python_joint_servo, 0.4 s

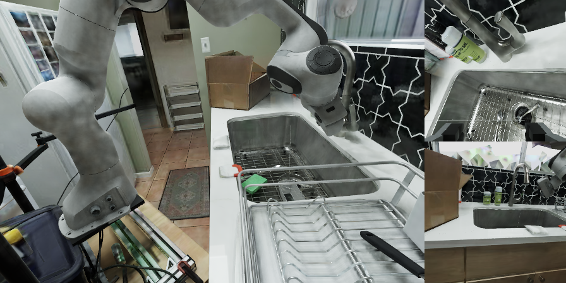R joints -37 32 -2 -105 72 138 -15, 581 -380 413, 67 26 -69, -34 -72 -60, 53. Camera -111 -625 677, 60 67 -44, 70 -71 -12
arm.servo_j([-0.646, 0.559, -0.036, -1.825, 1.259, 2.405, -0.256])
arm.gripper.move(0.053)

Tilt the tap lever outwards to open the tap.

arm.servo_j([-0.653, 0.666, -0.045, -1.639, 1.214, 2.379, -0.235])
